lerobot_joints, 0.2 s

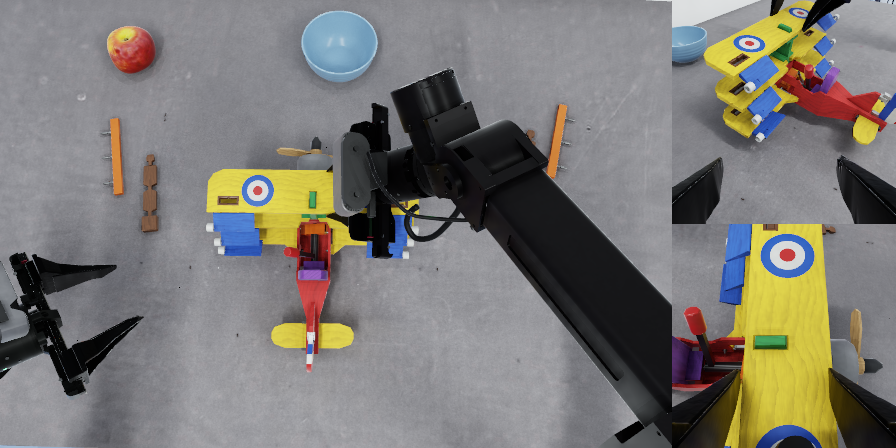R joints 27 113 97 -44 -31 -59, 397 -7 156, 14 65 -75, 98 0 18, 54. L joints 22 67 39 -38 66 65, 263 238 166, 49 -79 -38, -85 -53 0, 67. Camera 145 -8 766, 32 0 -95, 1 -100 0
{"right_j1.pos": 27.3, "right_j2.pos": 112.9, "right_j3.pos": 97.2, "right_j4.pos": -44.4, "right_j5.pos": -30.5, "right_j6.pos": -59.5, "right_grip.pos": 59, "left_j1.pos": 21.9, "left_j2.pos": 66.7, "left_j3.pos": 39.1, "left_j4.pos": -37.8, "left_j5.pos": 65.6, "left_j6.pos": 64.7, "left_grip.pos": 73}

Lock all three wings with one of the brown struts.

{"right_j1.pos": 27.2, "right_j2.pos": 113.2, "right_j3.pos": 96.5, "right_j4.pos": -43.4, "right_j5.pos": -30.5, "right_j6.pos": -59.6, "right_grip.pos": 46, "left_j1.pos": 21.9, "left_j2.pos": 66.7, "left_j3.pos": 39.1, "left_j4.pos": -37.8, "left_j5.pos": 65.6, "left_j6.pos": 64.7, "left_grip.pos": 73}
